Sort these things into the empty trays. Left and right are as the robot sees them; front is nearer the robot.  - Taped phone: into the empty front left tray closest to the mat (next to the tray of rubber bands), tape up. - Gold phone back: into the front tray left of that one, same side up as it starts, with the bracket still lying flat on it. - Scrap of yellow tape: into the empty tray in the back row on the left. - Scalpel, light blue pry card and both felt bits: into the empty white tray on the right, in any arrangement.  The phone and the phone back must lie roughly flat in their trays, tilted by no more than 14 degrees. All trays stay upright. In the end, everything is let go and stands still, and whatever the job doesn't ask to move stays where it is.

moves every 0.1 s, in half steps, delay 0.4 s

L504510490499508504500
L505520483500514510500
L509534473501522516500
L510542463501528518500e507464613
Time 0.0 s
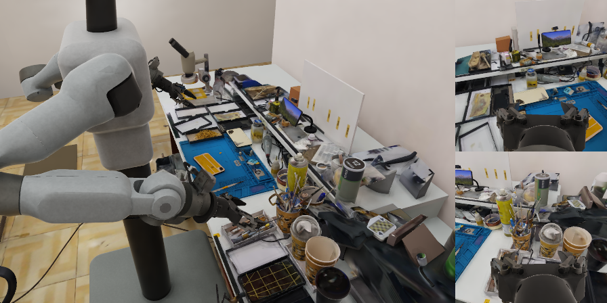C535 R515663410568561541552499415090e383592352 L469661568580559505506500400090e330618527

L511546461501530518500e515456626
L507550461502532521500
L509548461504530521500
L510544463507530519500
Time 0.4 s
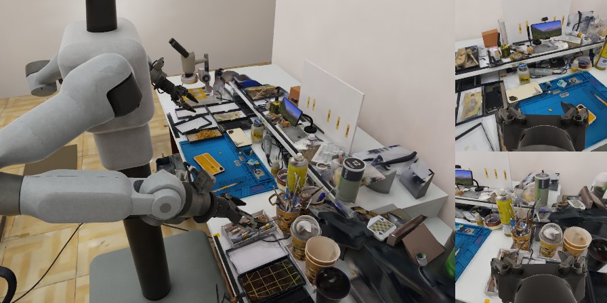C535 R515663410568561541552499415090e383592352 L470666563575566494492501400090e332615539

L511544461507532519500e563456618
L510546463507532519500e578446625
L508548465509530520500
L508548463509530518500
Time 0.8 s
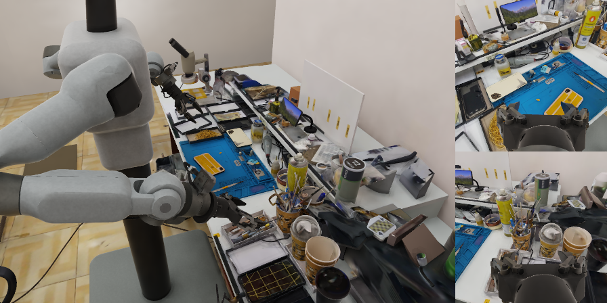C535 R515663410568561541552499415090e383592352 L471676554561577481469501405090e339608563

L510544463511532516500e613448597
L508546465513530517500e627444589
L505546468515530517500
L506548465515532519500e625472552
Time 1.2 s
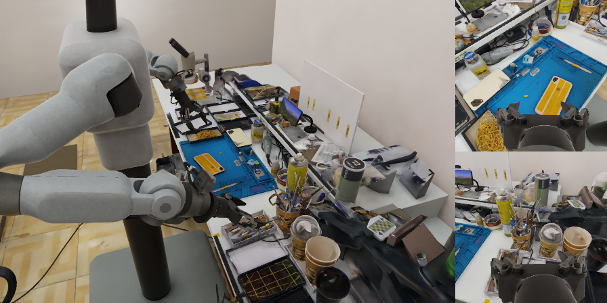C535 R515663410568561541552499415090e383592352 L473685546545585474449501414090e356600584

L505536485514524515500e612460544
L502540490518526515500e627452540
L501544494520528516500e648440538
L501546494522528516500e655436531
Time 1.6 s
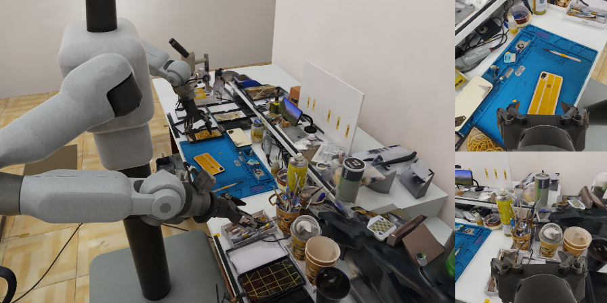C535 R515663410568561541552499415090e383592352 L475692538534590471434501425090e376593598

L499536508520524512500e626442522
L499532516521522510500e611444515
L502526514517516507500e590456506
L501516504509510506500
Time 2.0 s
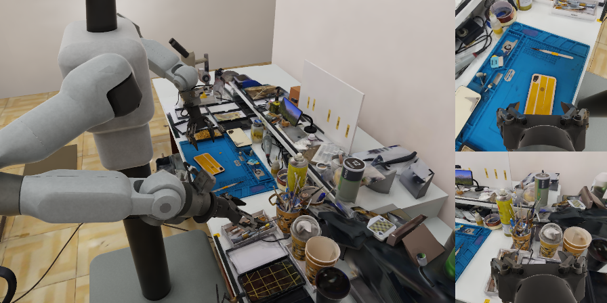C535 R515663410568561541552499415090e383592352 L476697532526592471426499433090e393589602

L501512496505508505500
L503510496506506503500
L503510496504506501500
L500510498504506503500
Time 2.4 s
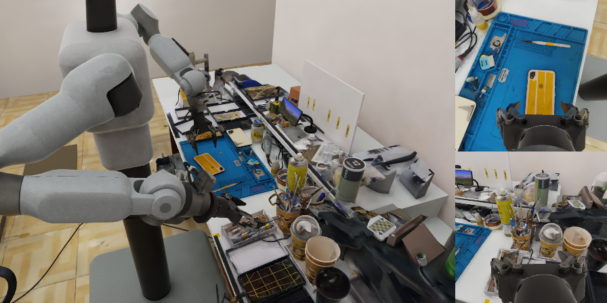C535 R515663410568561541552499415090e383592352 L476702533518596478419502442090e410582604

L501510496504506503500
L503506496
Le521484498
Le516484499
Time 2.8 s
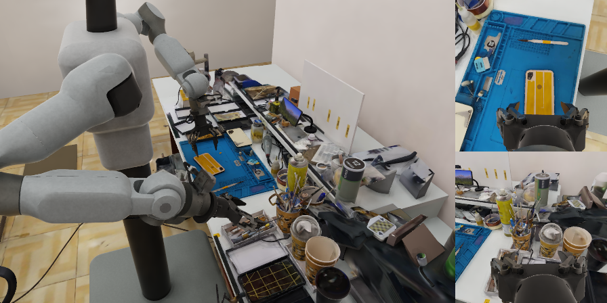C535 R515663410568561541552499415090e383592352 L476704532515597480416502446090e417581604

L499500504
hold
hold
hold
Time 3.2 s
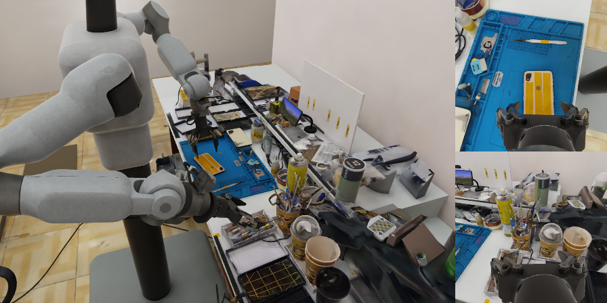C535 R515663410568561541552499415090e383592352 L477704531514597480415502447090e421580603

L502514500
L504530499
L503544496
L500550498e545508487
L498542500e545498487
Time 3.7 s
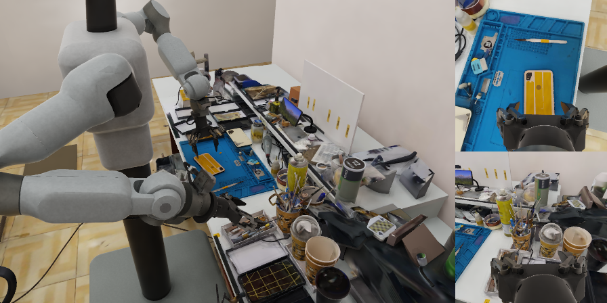C535 R515663410568561541552499415090e383592352 L477705531515597480415502447090e423580603

L499530506
L501514504502500500472
L500506502500500500472
L498502502500500502480
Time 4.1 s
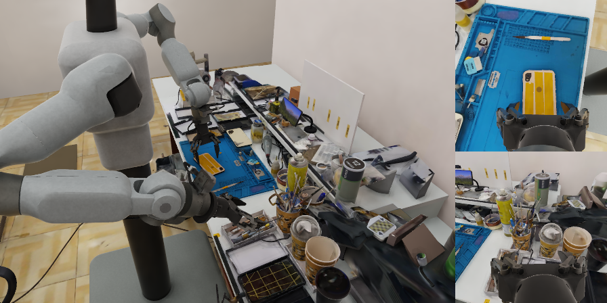C535 R515663410568561541552499415090e383592352 L477714530514597480415502447090e428582601

L498502502500500502486
L498502502502498500486
L498502502502498500486
L498492500
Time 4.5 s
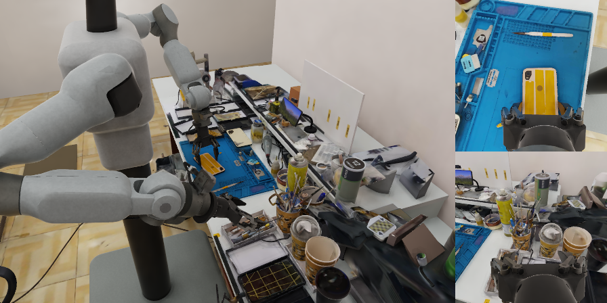C535 R515663410568561541552499415090e383592352 L478715531514597480415502447077e430582601

L498484500
L500466500e506462501
L500454498e506450501
L504460499
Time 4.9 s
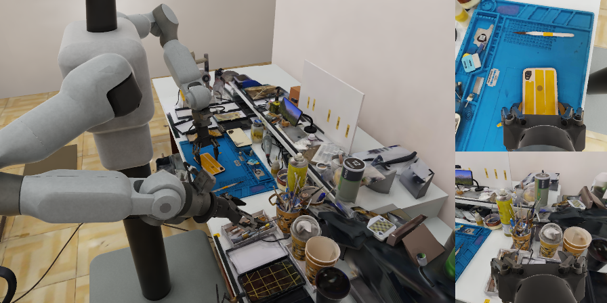C535 R515663410568561541552499415090e383592352 L477715531514597481416502446077e431580601

L500472498
L498486500
L500494498e511484498
Le511486496
